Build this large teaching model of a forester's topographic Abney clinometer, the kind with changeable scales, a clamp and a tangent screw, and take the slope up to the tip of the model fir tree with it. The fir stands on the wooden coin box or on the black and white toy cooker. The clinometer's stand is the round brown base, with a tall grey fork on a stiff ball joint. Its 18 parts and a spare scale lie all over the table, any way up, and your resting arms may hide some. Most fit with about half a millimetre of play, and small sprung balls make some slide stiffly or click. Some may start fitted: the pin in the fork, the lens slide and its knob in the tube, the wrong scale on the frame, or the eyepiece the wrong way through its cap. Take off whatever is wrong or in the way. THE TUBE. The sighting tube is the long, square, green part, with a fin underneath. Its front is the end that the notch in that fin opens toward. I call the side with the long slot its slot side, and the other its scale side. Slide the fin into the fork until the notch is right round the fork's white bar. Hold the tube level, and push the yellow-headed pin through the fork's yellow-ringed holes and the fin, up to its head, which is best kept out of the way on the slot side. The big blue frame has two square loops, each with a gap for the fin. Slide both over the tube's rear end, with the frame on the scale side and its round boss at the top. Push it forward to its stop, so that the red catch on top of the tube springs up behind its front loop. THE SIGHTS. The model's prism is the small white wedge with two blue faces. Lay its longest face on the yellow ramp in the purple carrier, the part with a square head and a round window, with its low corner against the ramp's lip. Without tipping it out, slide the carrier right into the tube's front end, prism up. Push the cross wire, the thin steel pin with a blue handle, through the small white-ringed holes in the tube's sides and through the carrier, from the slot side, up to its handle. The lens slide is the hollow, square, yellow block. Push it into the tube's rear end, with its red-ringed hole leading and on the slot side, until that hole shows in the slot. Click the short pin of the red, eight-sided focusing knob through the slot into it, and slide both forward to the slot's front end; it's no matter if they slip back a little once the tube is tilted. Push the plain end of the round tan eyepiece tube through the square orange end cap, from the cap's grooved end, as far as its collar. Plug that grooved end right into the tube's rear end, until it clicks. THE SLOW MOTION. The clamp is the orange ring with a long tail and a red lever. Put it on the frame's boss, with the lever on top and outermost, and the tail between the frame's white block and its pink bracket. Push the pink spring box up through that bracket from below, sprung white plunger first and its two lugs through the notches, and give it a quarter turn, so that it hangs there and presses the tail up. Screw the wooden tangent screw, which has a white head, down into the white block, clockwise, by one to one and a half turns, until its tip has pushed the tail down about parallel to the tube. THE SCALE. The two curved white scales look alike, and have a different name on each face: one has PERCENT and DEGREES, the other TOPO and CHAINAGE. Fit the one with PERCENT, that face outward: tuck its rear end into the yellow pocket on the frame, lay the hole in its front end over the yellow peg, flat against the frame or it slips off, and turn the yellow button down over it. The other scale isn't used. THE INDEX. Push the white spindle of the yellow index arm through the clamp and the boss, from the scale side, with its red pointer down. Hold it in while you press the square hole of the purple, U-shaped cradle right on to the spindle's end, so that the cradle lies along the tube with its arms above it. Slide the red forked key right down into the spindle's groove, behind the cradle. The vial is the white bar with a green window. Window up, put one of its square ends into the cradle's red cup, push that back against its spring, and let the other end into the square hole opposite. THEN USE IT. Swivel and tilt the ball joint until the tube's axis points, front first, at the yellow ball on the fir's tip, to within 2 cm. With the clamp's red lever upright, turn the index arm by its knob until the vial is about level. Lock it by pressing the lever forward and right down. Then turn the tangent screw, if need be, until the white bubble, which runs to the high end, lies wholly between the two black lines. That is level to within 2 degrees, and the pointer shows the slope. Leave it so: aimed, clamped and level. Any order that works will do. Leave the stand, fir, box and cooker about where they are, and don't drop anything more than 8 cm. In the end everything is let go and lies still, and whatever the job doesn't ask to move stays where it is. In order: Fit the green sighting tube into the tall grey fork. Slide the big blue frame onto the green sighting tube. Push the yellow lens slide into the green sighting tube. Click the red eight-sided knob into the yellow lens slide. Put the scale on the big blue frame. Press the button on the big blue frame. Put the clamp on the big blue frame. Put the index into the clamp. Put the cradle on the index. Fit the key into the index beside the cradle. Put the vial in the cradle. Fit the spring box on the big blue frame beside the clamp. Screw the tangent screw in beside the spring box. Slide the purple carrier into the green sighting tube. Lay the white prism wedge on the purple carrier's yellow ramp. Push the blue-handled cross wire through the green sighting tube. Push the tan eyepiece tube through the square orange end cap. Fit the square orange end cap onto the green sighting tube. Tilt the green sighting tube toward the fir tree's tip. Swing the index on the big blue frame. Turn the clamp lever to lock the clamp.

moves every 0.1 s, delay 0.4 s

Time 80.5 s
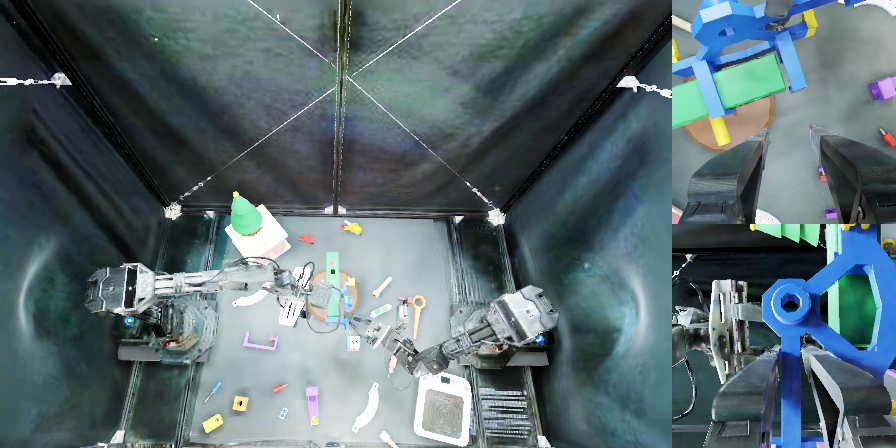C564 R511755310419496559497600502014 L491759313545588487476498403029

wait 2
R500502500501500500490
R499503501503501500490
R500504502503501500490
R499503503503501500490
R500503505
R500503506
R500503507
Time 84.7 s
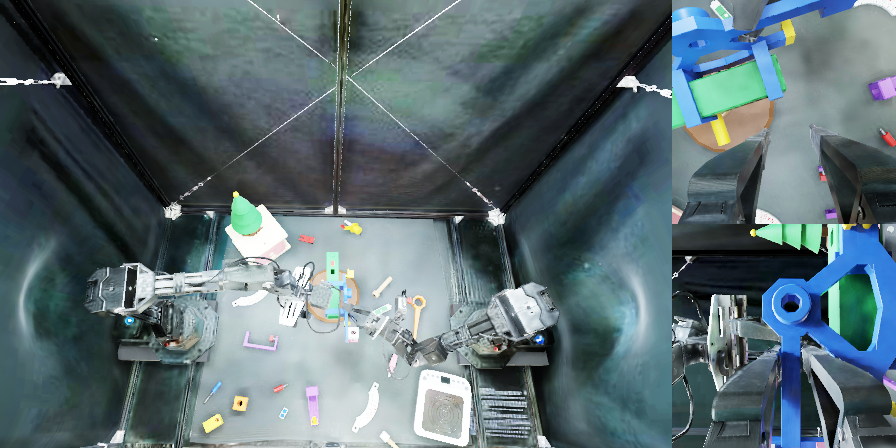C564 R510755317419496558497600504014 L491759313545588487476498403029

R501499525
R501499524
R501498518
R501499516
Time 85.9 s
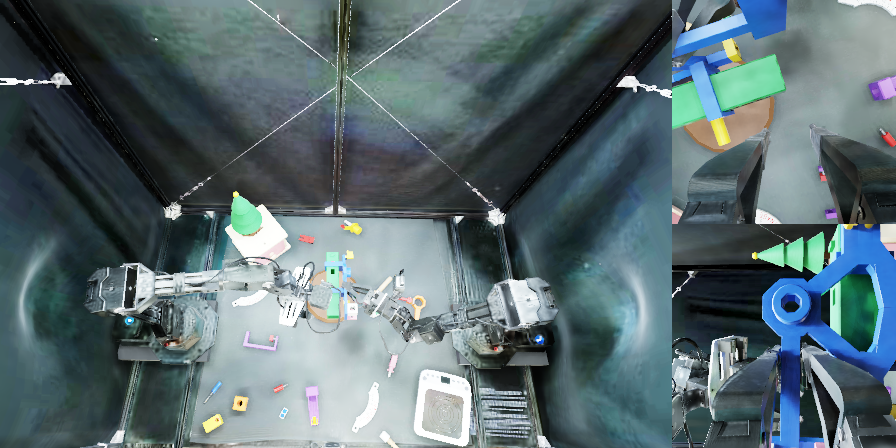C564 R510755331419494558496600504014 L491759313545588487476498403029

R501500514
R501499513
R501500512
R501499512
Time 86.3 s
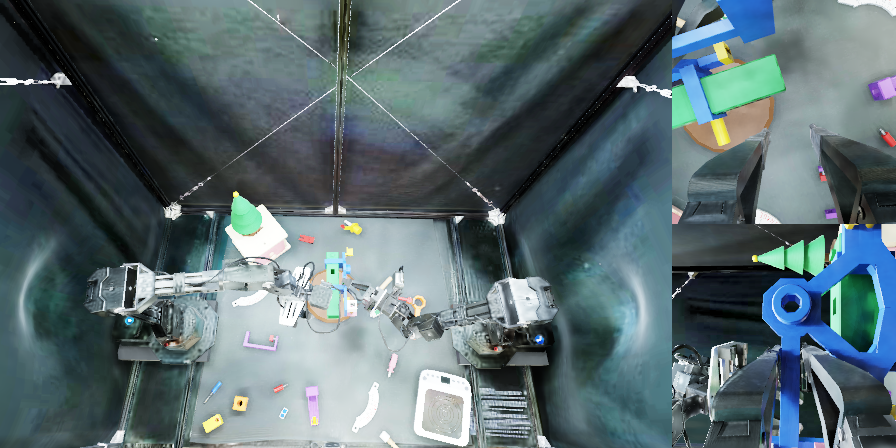C564 R510755333418494558496600504014 L491759313545588487476498403029

R501500512
R501500511
R501500511
R501500511
R501500511
R501499512
R501500511
R501499511
R501499511
R501499511
R501499511
R501500510
R501500506
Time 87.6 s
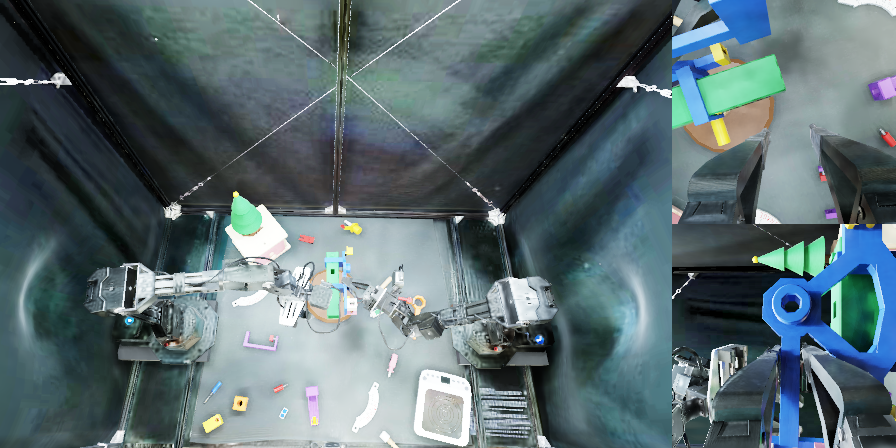C564 R510755334418494558496600504014 L491759313545588487476498403029

R501501501501501501490
R501502497
R501503493502500501490
R501503493
R500502496
R500503499
R500503500
R500503500
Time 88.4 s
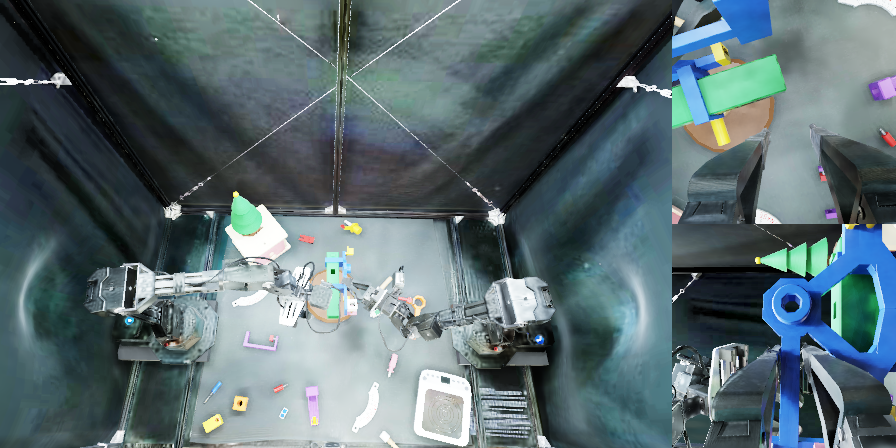C564 R510755333419492558494600506014 L491759313545588487476498403029

R500503501
R500503502
R500503503
R500503504
R500502506
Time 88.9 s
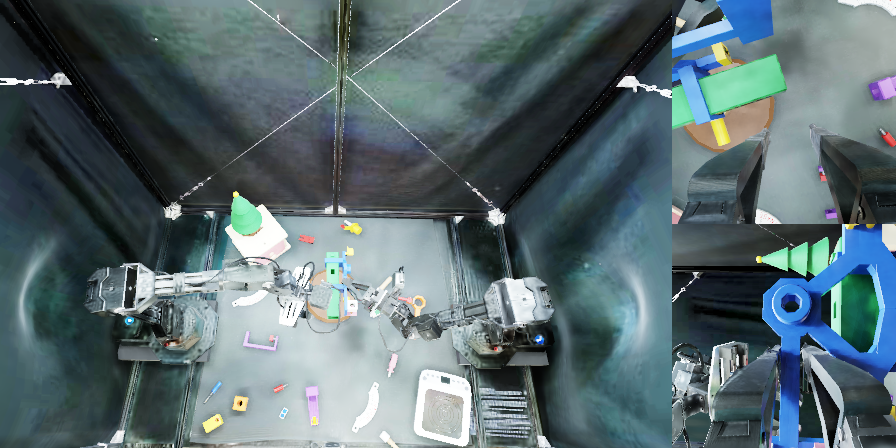C564 R510755333419492558494600506014 L491759313545588487476498403029

R500503508
R500503509
R500503510
R500503507
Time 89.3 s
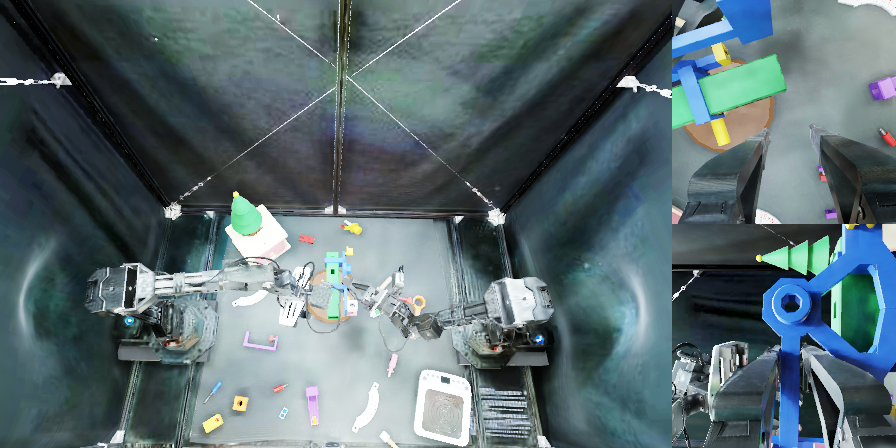C564 R510755333418491557494600506014 L491759313545588487476498403029

R500503504
R500503504
R500502504
R500502505
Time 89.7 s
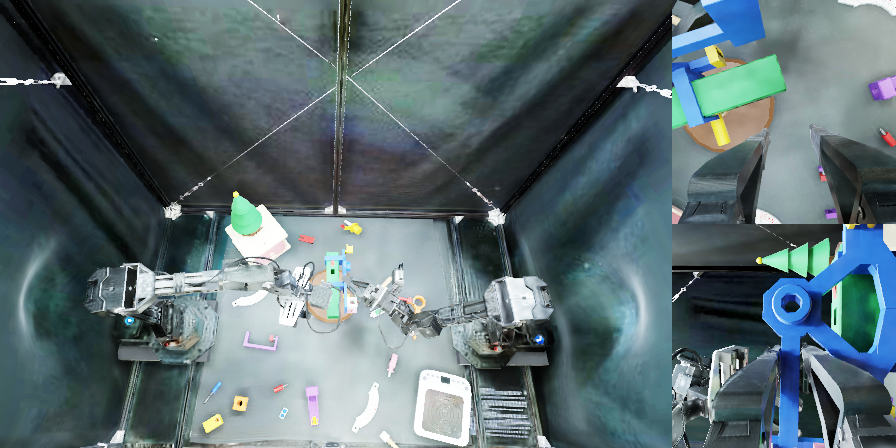C564 R510755335418491557494600506014 L491759313545588487476498403029

R500502504
R500504504
R500503505
R500503505
R500503504
R500503505
R500503505
R500503504
R500503505
R500503505500501500514 L498505488498498502500
R500503505500501500508 L495510476496497504500
R506502499 L492515465495497506522
R512504491 L489518462495497508522
R515503486 L489518465495496508512
R516501485500499500500 L487518465496496508500
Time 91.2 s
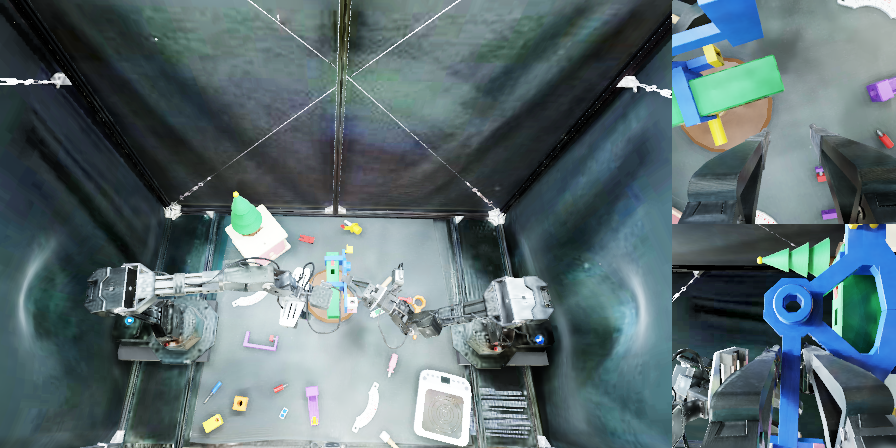C564 R510755336418491557494600507023 L491759309544589486479496402029

R516500484 L485519465496496508500
R516499485 L483520464496496509500
R511499489 L488515477498497506500
R506500493 L486515478499497506500
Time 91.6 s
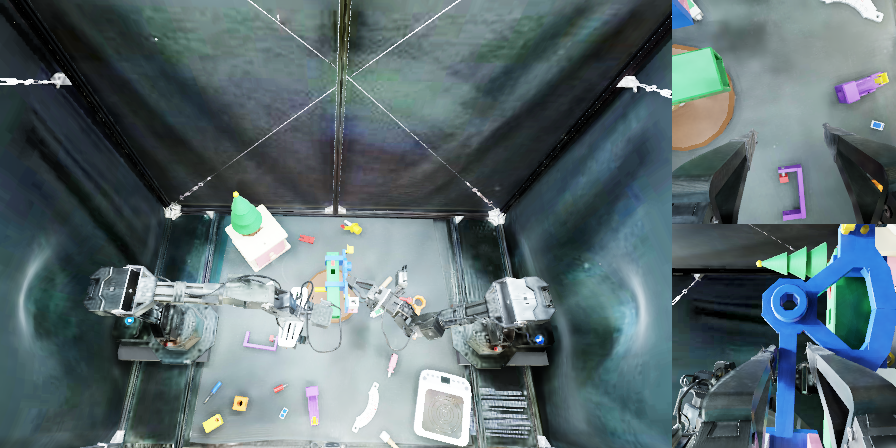C564 R514756333419491558494600507021 L487764296538591482485487402051

R503501497 L484516475498496507500
R503501498 L480519468498496508500
R503501498 L485515477499498506500
R503501497 L484515479500498506500
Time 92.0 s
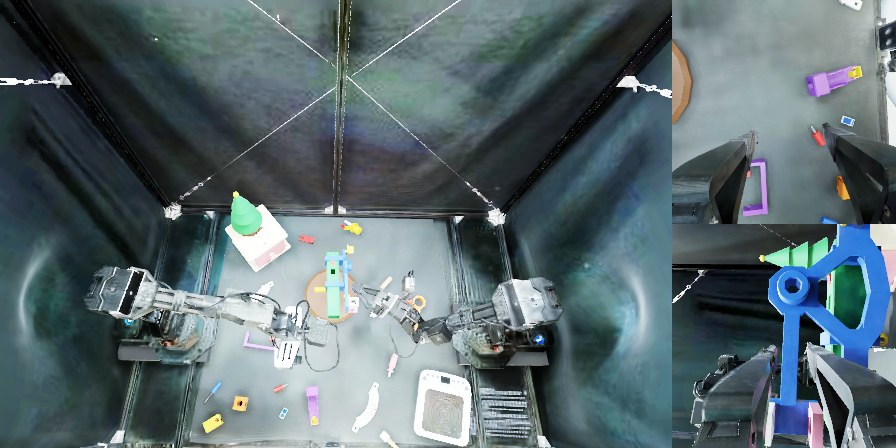C564 R517755330419490557493600507021 L483768286533592480491482402051

R501501498 L480517477500495508500
L475519471499495509500
L481515479500498506500
L481515482501497506500
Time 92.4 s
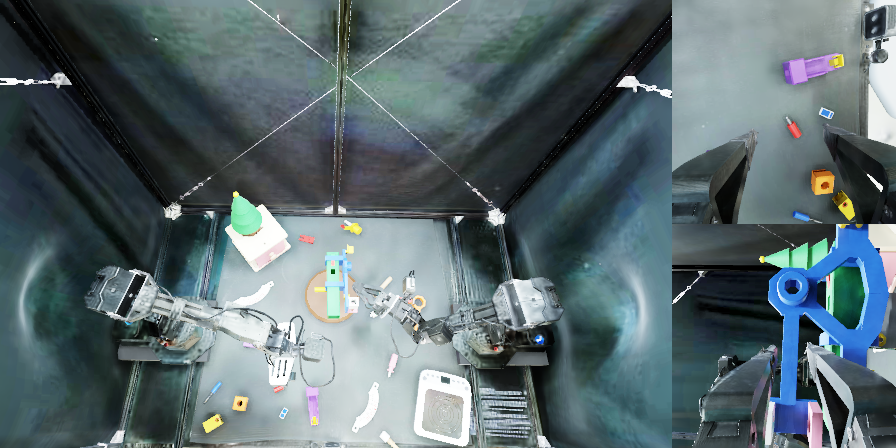C564 R518756330419491558493600507021 L478771276527594479497479402051

L477517480501495507500
L472519475501495508500
L479514483501498506500
L478514485502497506500
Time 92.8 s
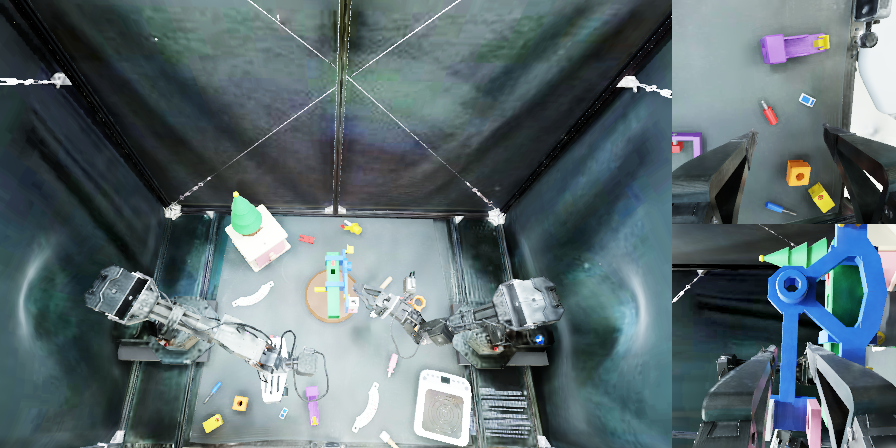C564 R518756329419491557494600507021 L472775267522595479505477403051

L474517484503495507500
L468519479503495508500
L476514486503498505500
L476514489503497505500
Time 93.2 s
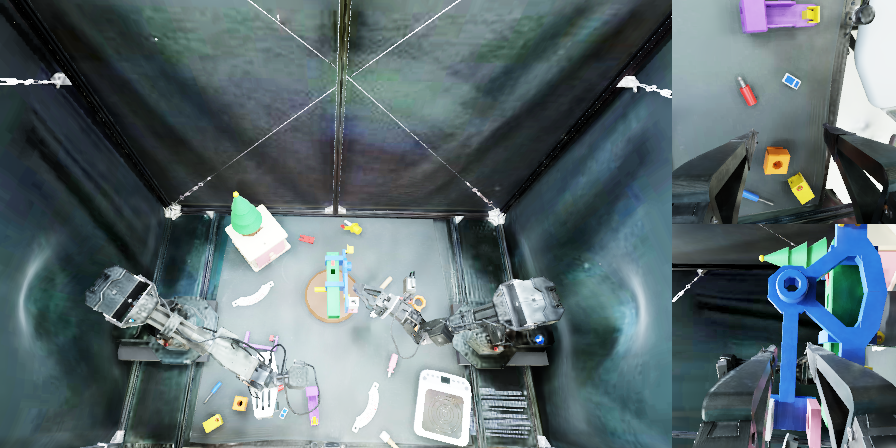C564 R518756329419491557494600507021 L464779259516596479512477403051

L472516488504495506500
L465519484504494507500
L474515489504498505500
L473515493504497504500
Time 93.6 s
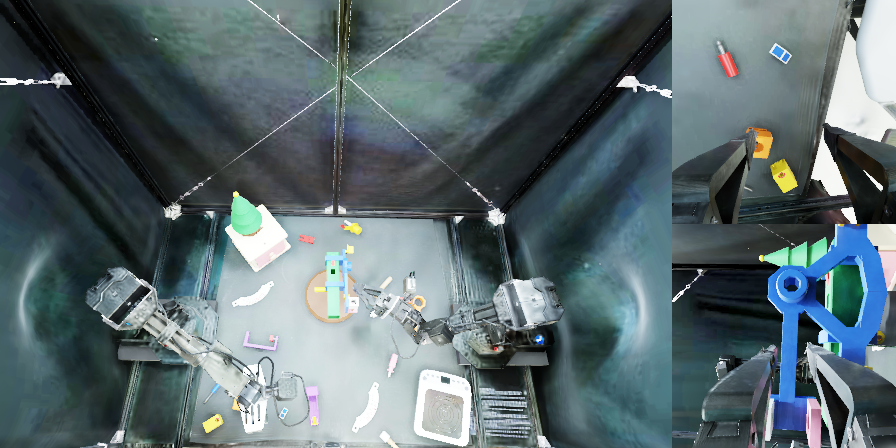C564 R518756329419491557494600507021 L456782252511598481519479404051

L470516493505494504500
L463518490506494505500
L473513494505498504500
L472514497505497504500
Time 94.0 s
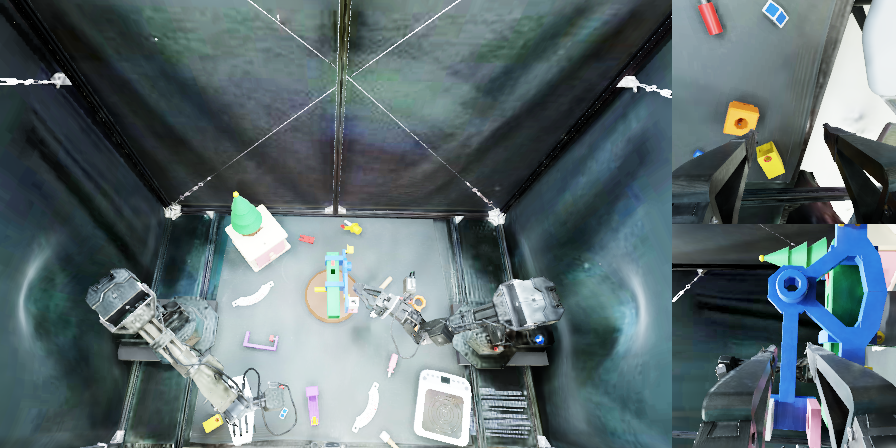C564 R518756329419491557494600507021 L446786246507599484527483405051

L468517499506494504500
L463518497507494504500
L465517499507496503500
L472515502506496502500
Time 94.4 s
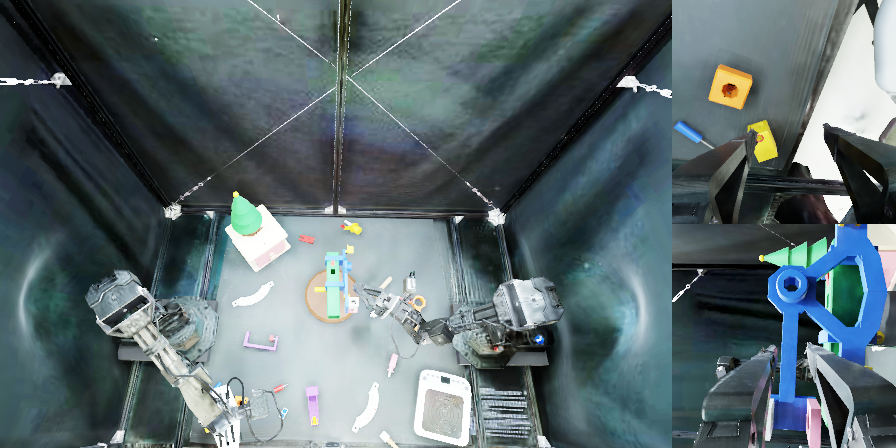C564 R518756329419491557494600507021 L436790242503599488534488407051

L477513504506497501500
L482511505505498501500
L488510506504499501500
L490509507504499501500
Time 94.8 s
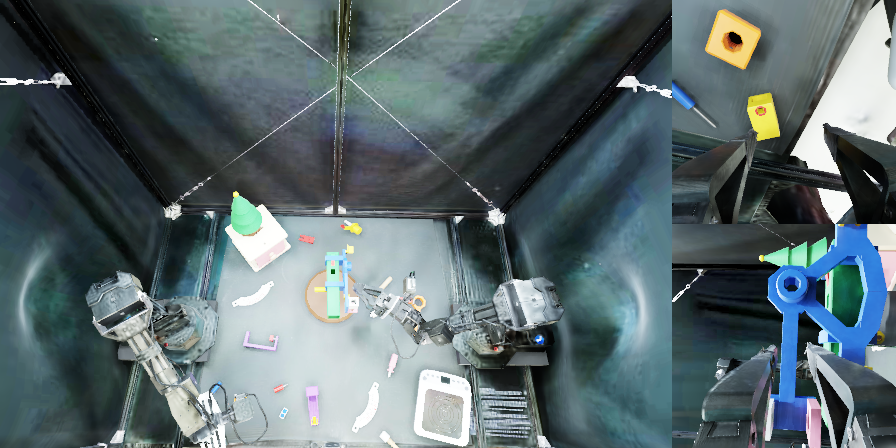C564 R518756329419491557494600507021 L424793239501600493541493409051

L491509507504498501500
L489508506504499501500
L490508507504499501500
L490508507504499500500
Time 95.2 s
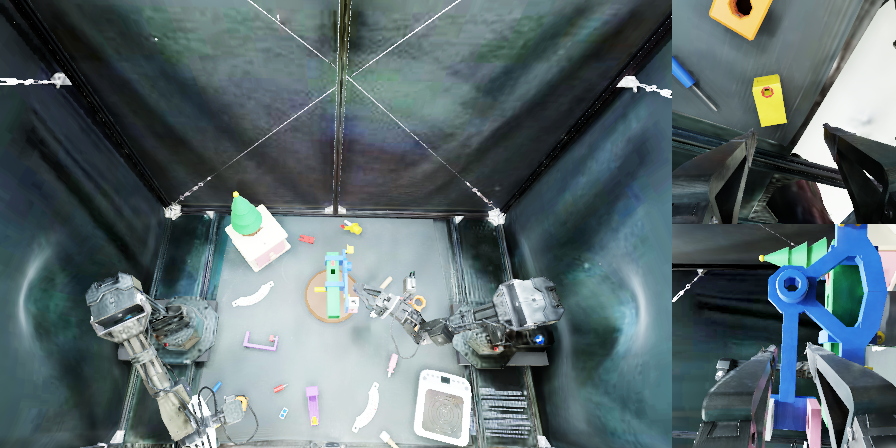C564 R518756329419491557494600507021 L420795239500600495544496410051

L490509507505498500500
L493508507504499500500
L496507507504500501500
L498506508503500501500
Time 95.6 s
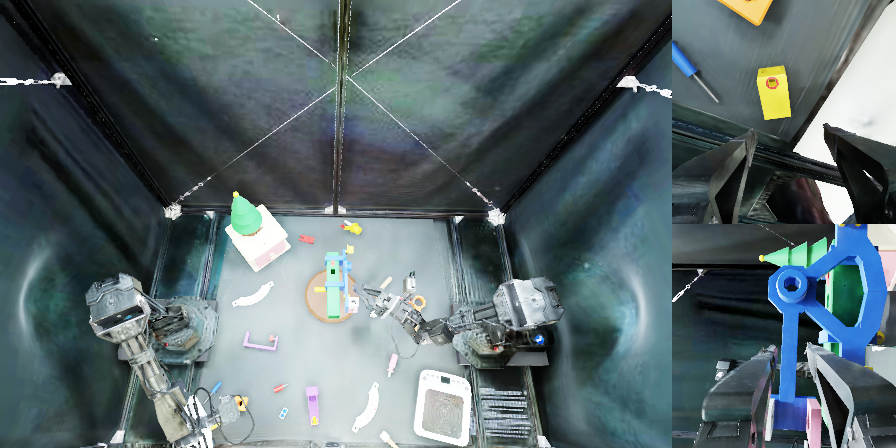C564 R518756329419491557494600507021 L417796239500600497546497411051

L499506508503500501500
L499505507
L499505507
L499504506
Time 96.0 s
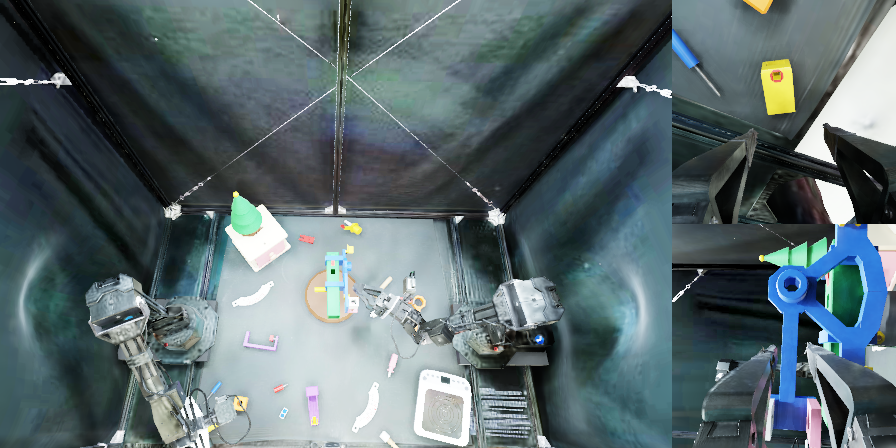C564 R518756329419491557494600507021 L415797239500600498547498412051

L500502504
L501502503
L500501502
hold
hold
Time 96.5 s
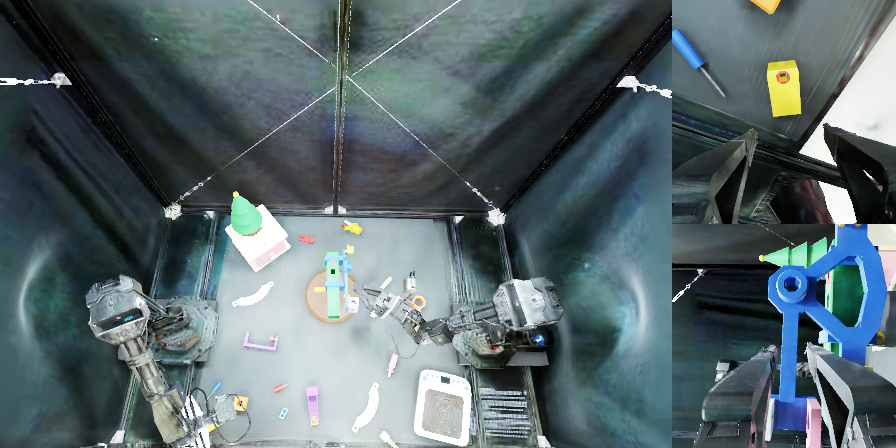C564 R518756329419491557494600507021 L415798240499600500547500412051

hold
L501510499500497499495
L501519499501495499495
L501516498500495499500
L499515499
L499515500
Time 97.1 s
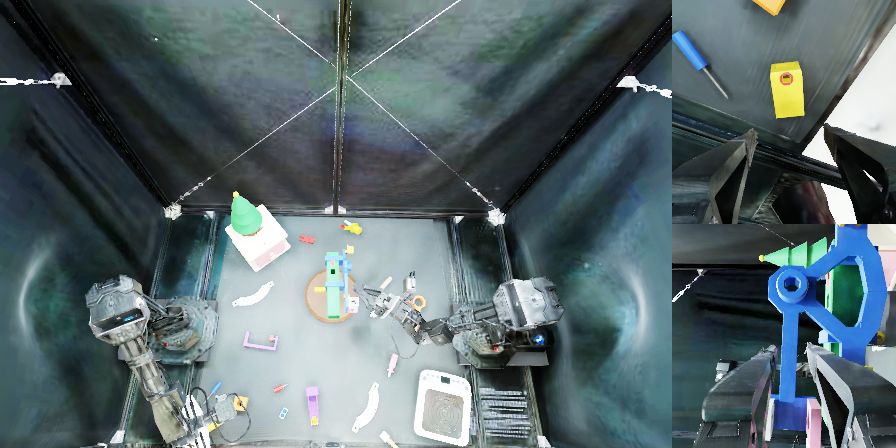C564 R518756329419491557494600507021 L415799241499600501547501412049

L498514500
L498511498
L498510498
L499509499
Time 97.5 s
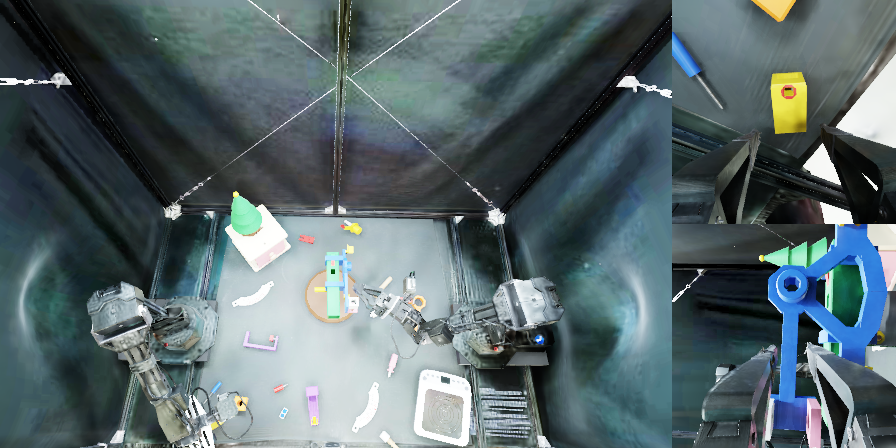C564 R518756329419491557494600507021 L415805241500600501551500414046

L499508499
L498508499
L499508499
L499506499
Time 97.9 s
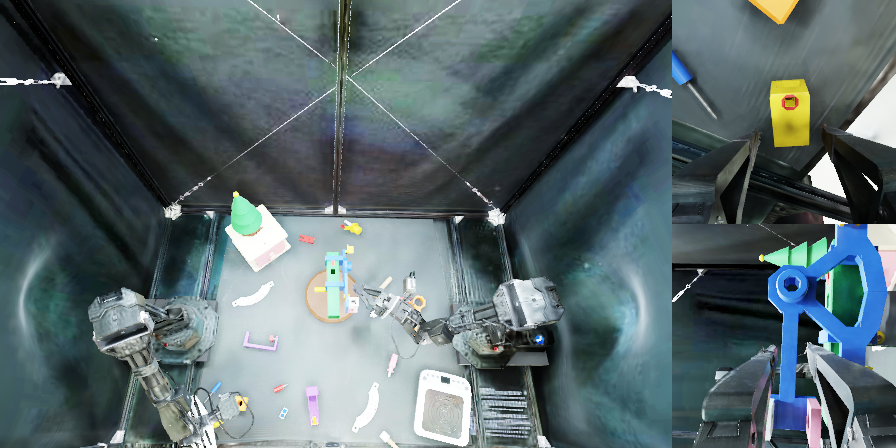C564 R518756329419491557494600507021 L415809240500600501551500414046

L498503500
hold
hold
hold
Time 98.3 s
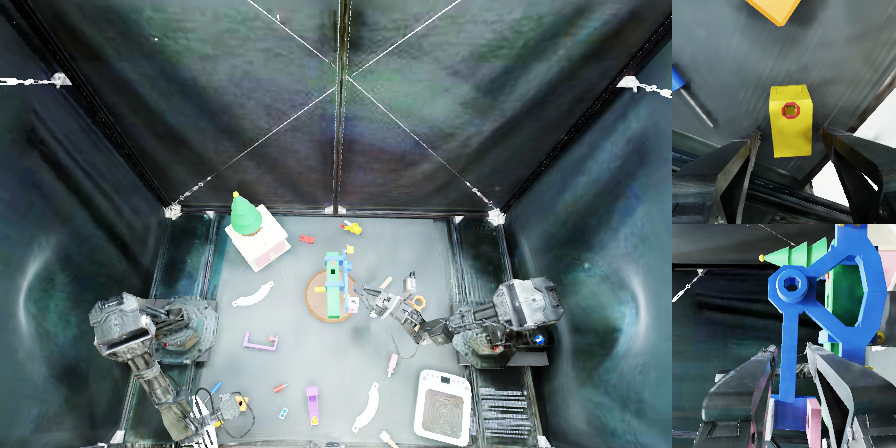C564 R518756329419491557494600507021 L415811240500600501551500414046

L499500499500499500492
L498500499500499500492
L499500499500499500495
hold
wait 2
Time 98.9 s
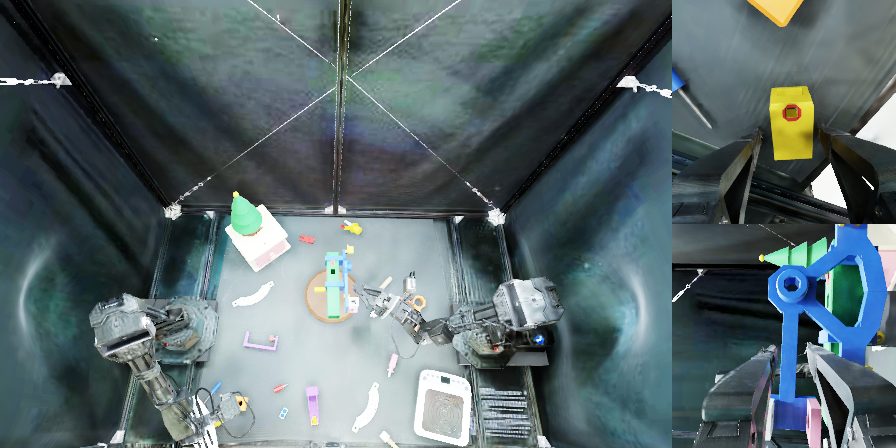C564 R518756329419491557494600507021 L415811241500600501552500415039

L500500500500500500487
L500500499500500500487
L500500499500500500493
hold
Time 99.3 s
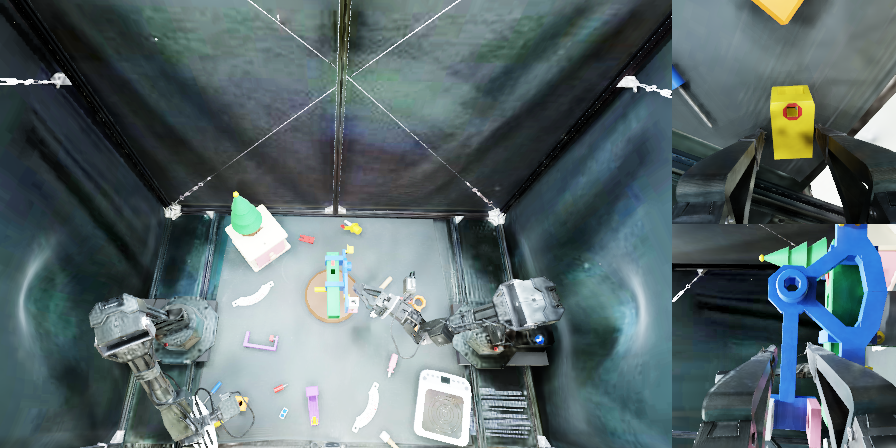C564 R518756329419491557494600507021 L415811240500600501552500415038

hold
hold
L499500499500500500473
L500500499500500499473
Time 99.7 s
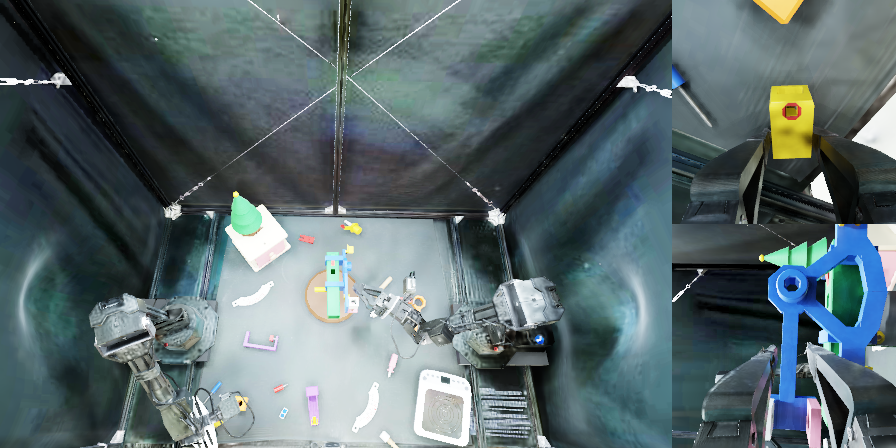C564 R518756329419491557494600507021 L415811240500600501552500415027

L500500500500501500474
L499500500500501500474
L500500500500500500474
hold
hold
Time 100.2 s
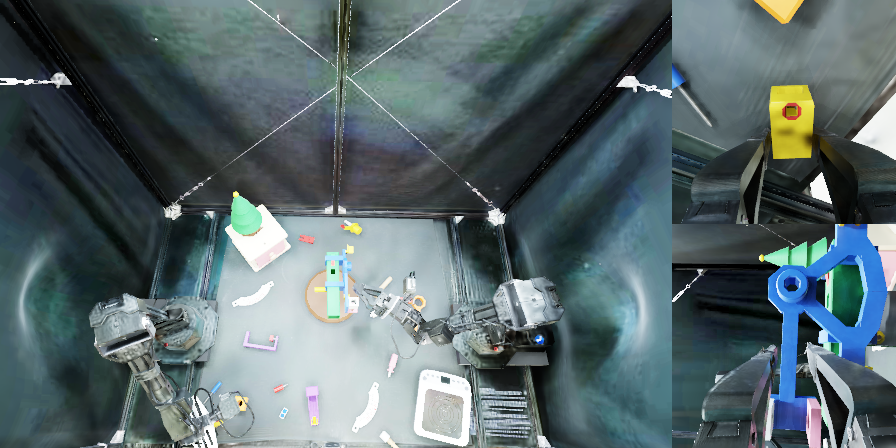C564 R518756329419491557494600507021 L415811240501600501552500415027

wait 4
R511493496501500501500 L501491499
R522488491 L501483499
R537483487 L509479494496497499490
R546481486 L518478488490495497490
R530488477498493498500 L532485484485492494490
R510496468495485496500 L542491482482489493490
R486502458494479494500 L547494485482488492490
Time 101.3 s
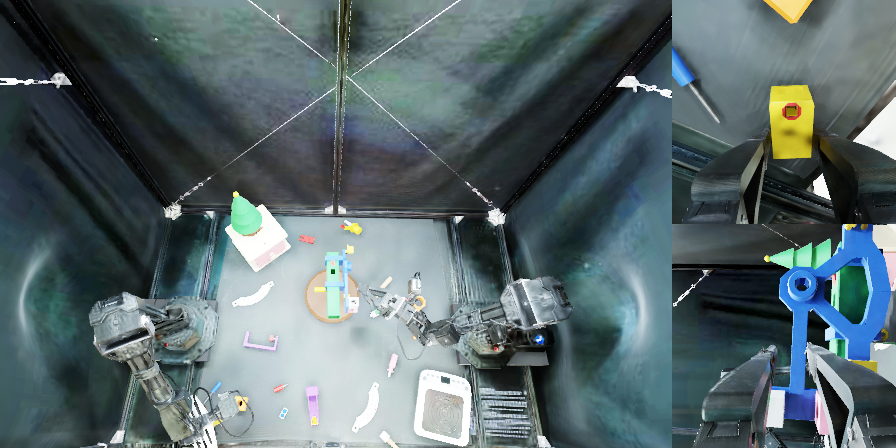C564 R524752327419489557493599508021 L415809241500600502553502415027

R472504451495475493500 L548495489482488491490
R466504445497473491500 L549494493483488490490
R466501442497472491500 L550493497484487490490
R470501440499472489500 L550492502485487489490
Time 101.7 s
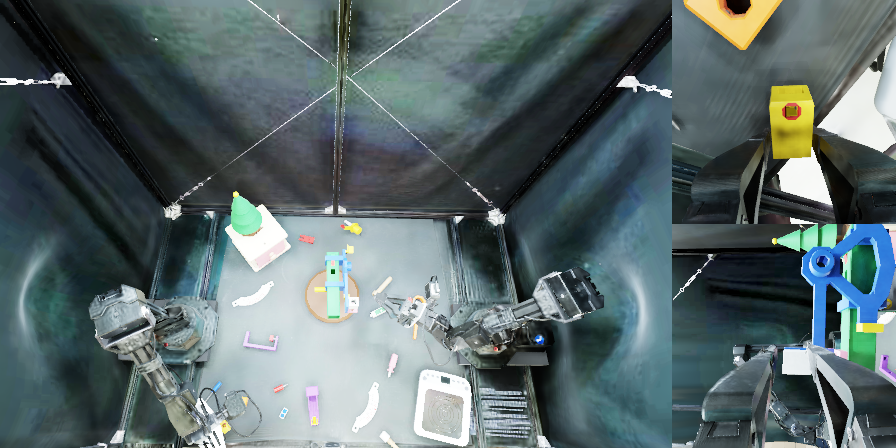C564 R530748317411494545495600502021 L426806234508598484561482423027

R473502440501472487500 L551491505486487488490
R470503443504474484500 L552489509487487487490
R465503447507476483500 L552487512487487487490
R463505453511478480500 L551485517488487487490
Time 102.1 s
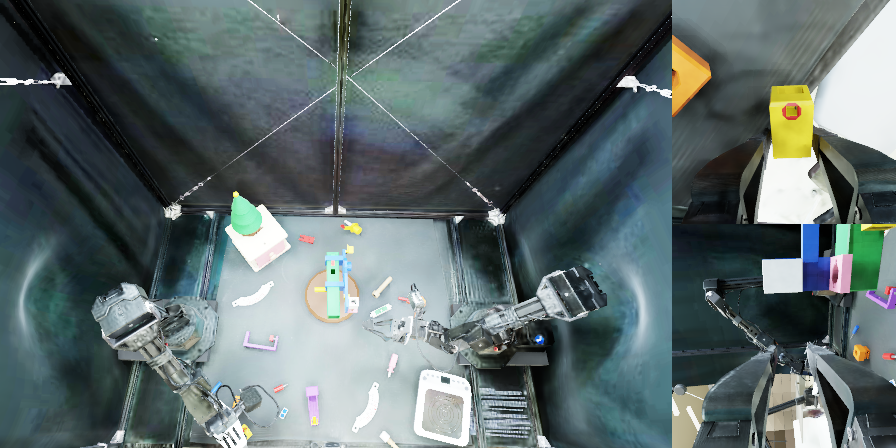C564 R520750296401507512507600499021 L443804231523591466568460438027

R462506457514478477500 L551483520489487486490
R467506469517480476500 L550483525490486485490
R471507480519482475500 L548482528491486484490
R477506498523486475500 L546480533492485484490
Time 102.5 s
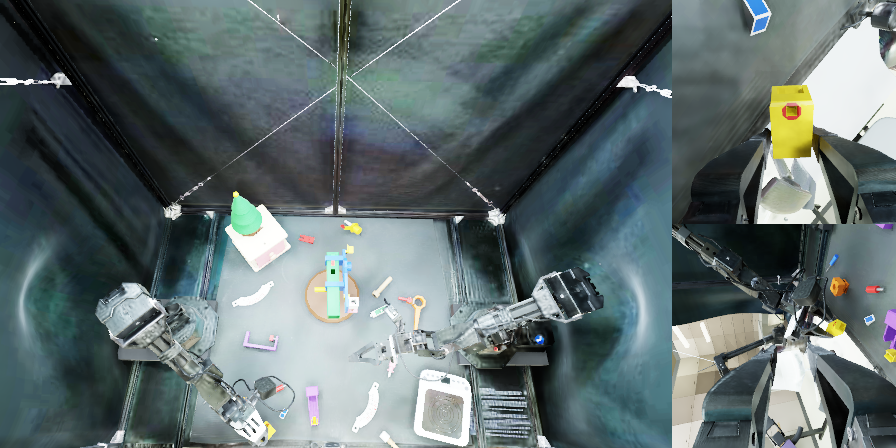C564 R511752276406529483527596512021 L461800234542580458568441457027

R481504510524489475500 L545478536492485484490
R487500525525493474500 L542478540493485484490
R492497536525496474500 L540477542494485484490
R499490546525501475500 L537476545495485483490
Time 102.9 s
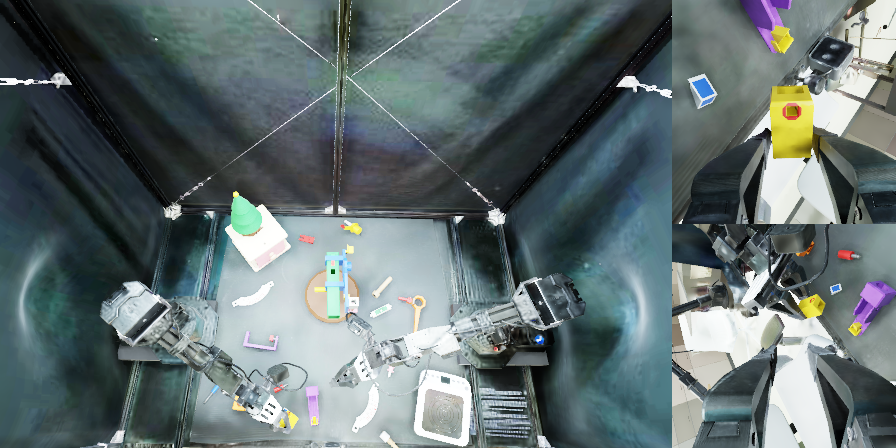C564 R502756266426561472548577542021 L477794241563565457561425475027

R503485552525505475500 L534476547496485483490
R507481549522507478500 L531477550498485483490
R510480546519509481500 L528478550499485483490
R510480537514509486500 L524481553499485483490
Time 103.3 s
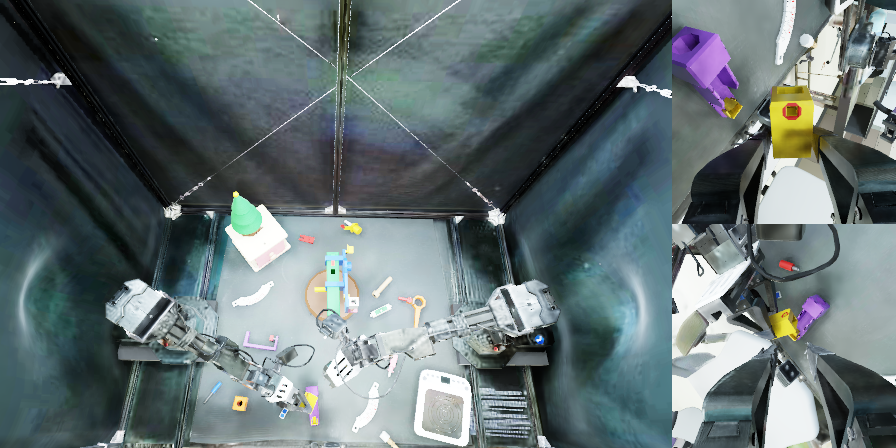C564 R500757276452587492564541565021 L491786254580548465549413492027

R510480531511508489500 L521480553500485482490
R505486519506506494500 L516481554501484483490
R502491510503504498500 L512481554502484483490
R499493505 L508482550503486485490
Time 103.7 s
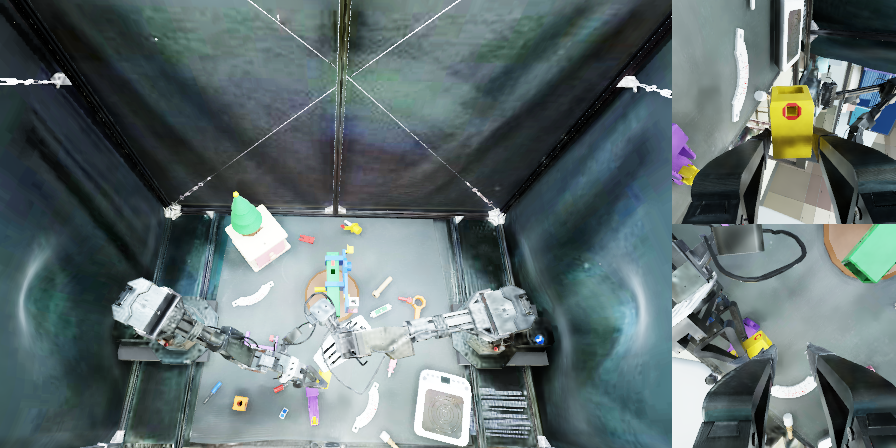C564 R504751292476596518575507566021 L502779270593530479531405502027

R498494503 L504484548503487486490
R498494503 L501488541503490490490
R498495502 L500492535502493494490
R499496502 L499495522502496497490
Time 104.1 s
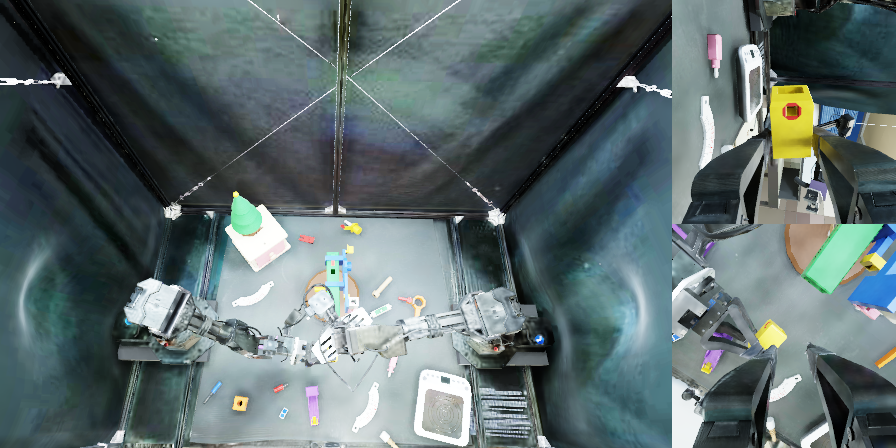C564 R505749296483596524578498563021 L507773287599511496512401505027

R499498502 L498496513501498498490
R499498501 L498497505
L498498505
L498498505
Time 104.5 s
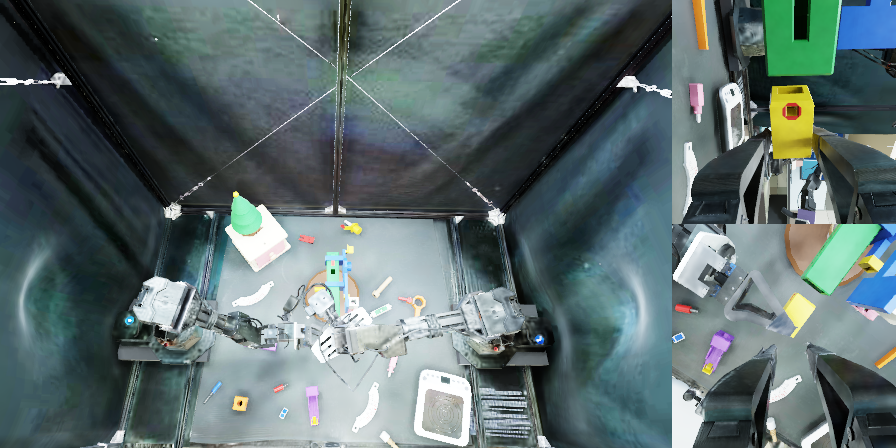C564 R505748296482595524578498563021 L508770298600503506503400504027

L499498506
L499498504
L499498503
L500498501
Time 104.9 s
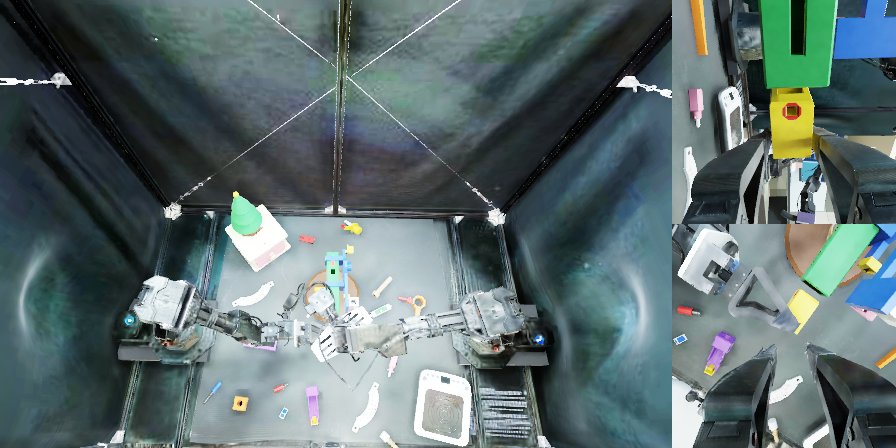C564 R505748296482595524578499562021 L508770298600503505502400504027

L500498501
L500498501
L500498500
hold
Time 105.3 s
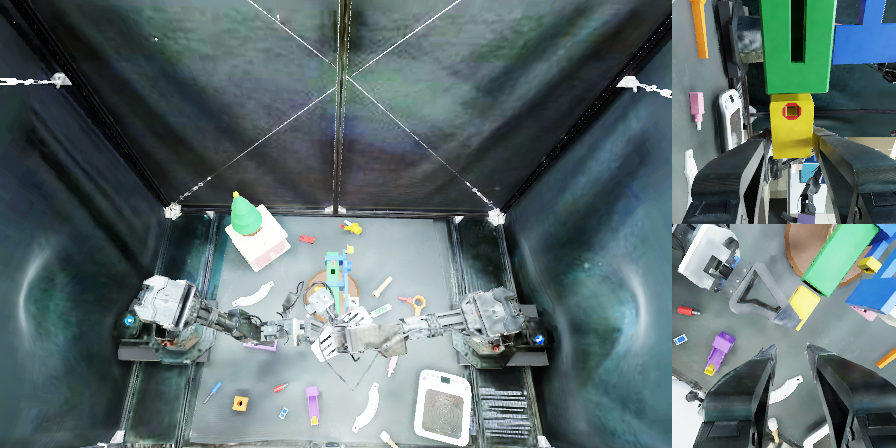C564 R505748296482595524578499562021 L507770299600502506502400503027

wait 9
L500498500
L501497500
hold
hold
hold
hold
hold
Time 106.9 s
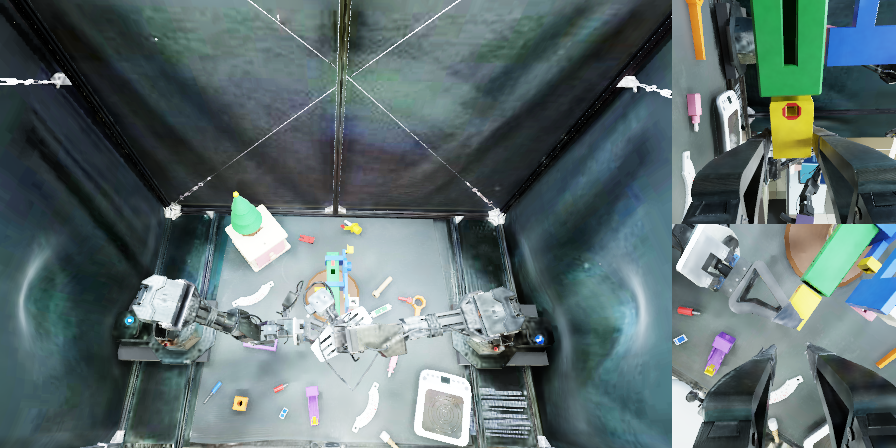C564 R505748296482595524578499562021 L507769299600502506502400503027

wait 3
L501499500
L501499501
L501499502
L501499503
L501499506
L501499506
L501499506
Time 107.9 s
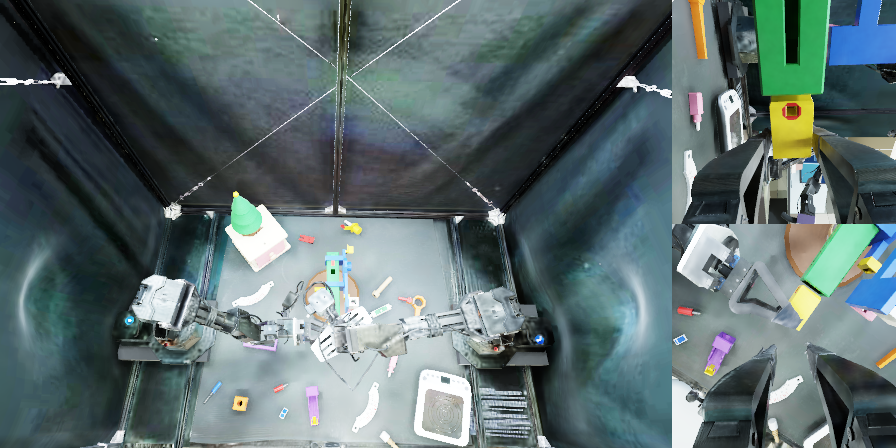C564 R505748296482595524578499562021 L507769299600503506502400503027

L500500506
L500500508
L500500510
L500500512
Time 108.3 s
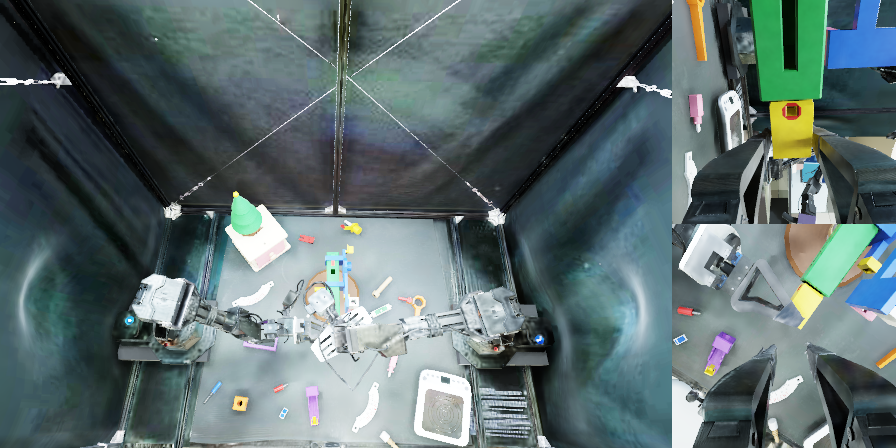C564 R505748296482595524578499562021 L507769300600502505502400502027

L499501513
L499501516
L499500518500497499490
L499501518499497500490
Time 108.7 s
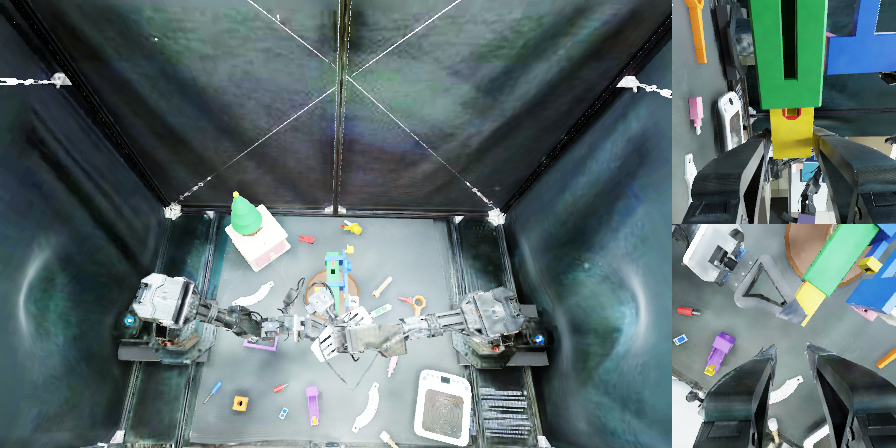C564 R505748296482595524578499562021 L508769301600502504502400502027

L499502520499496500490
L499502523499496500490
L499502523499495500490
L499502522498495500490
